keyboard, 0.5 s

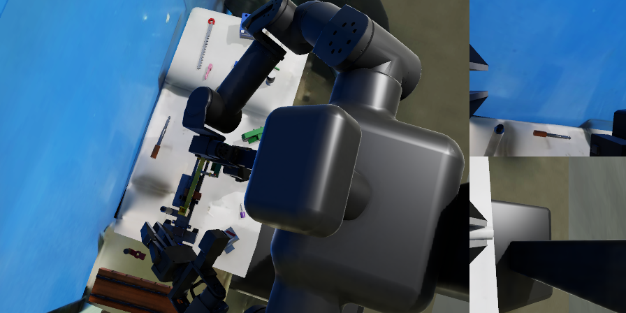R 74 1117 170, 63 75 -18, -32 4 -95, 15. L -180 922 15, -59 42 69, 61 79 5, 22. Camera 1150, 0 98 19, 100 0 0

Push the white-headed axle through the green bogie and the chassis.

R> a9 w4 x15 L> z2
